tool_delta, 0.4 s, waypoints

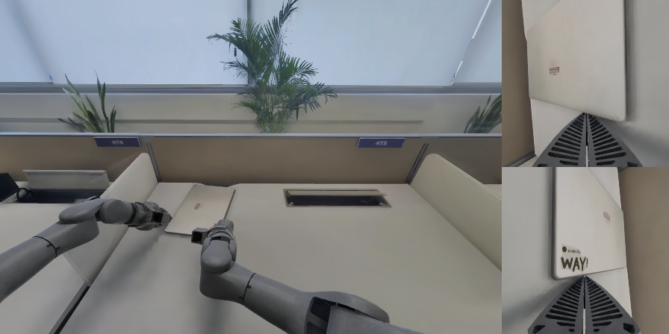R -110 655 581, -8 60 79, 10 -79 61, 0. L -355 653 622, 15 76 63, -13 64 -75, 0. Base. Camera 670, 0 53 85, 100 0 0

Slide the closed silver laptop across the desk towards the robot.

R503492487500502499500 L507516489500500499500
